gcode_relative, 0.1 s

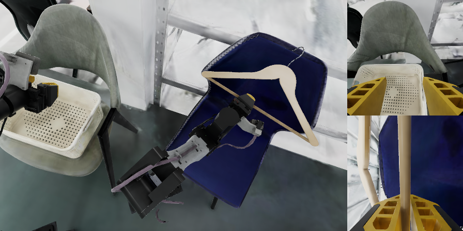R 139 -625 281, 35 -94 3, 3 -2 -100, 7. L 345 -26 368, 70 -45 -55, -60 -80 -10, 53. Camera -67 -186 851, 37 -26 -89, -38 -92 11

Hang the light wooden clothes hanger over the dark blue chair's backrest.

T1 G91 G1 X1.3 Y-1.3 Z0.1 A0.0 B0.0 C0.0 S0.0
T2 G91 G1 X0.8 Y0.5 Z2.0 A-0.1 B-0.2 C0.0 S53.6
